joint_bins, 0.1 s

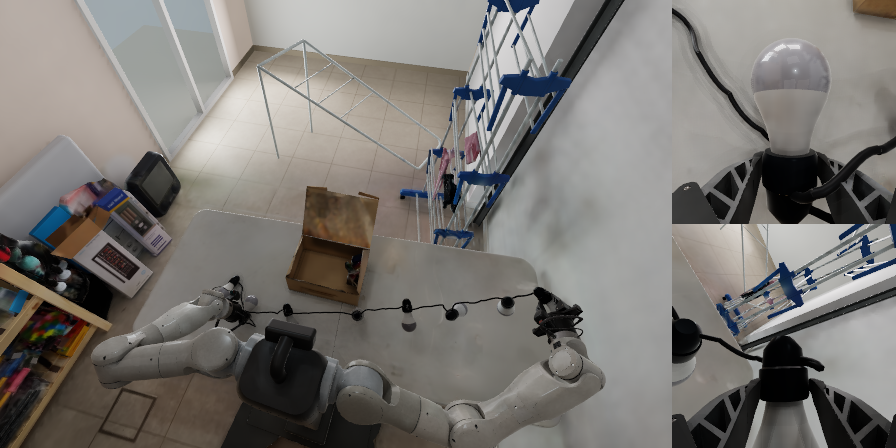R joints 60 12 -20 -58 7 -22 64, 386 -719 455, 92 -1 -39, 35 -42 84, 40. L joints 1 20 35 -129 -97 42 15, 220 319 69, 22 -25 -94, -6 -97 24, 40. Camera -139 -166 1412, 56 14 -82, 24 -97 0

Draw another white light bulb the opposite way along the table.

134 134 116 131 114 117 127 0 128 128 128 128 128 128 128 0
